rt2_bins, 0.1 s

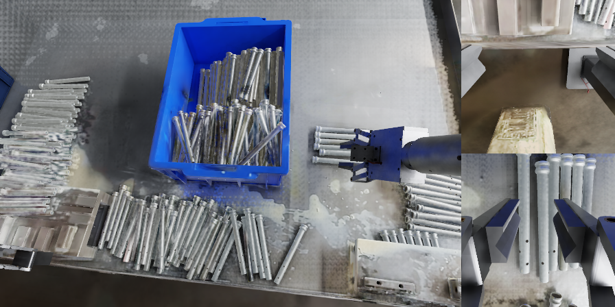R 588 -94 42, 33 26 -91, 94 -1 34, 28. L 318 467 147, 2 -1 -100, -1 -100 1, 82. Camera 338 45 650, 36 16 -92, 12 -98 -12

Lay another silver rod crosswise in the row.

0 123 126 139 132 130 114 168 128 128 128 128 128 128 2
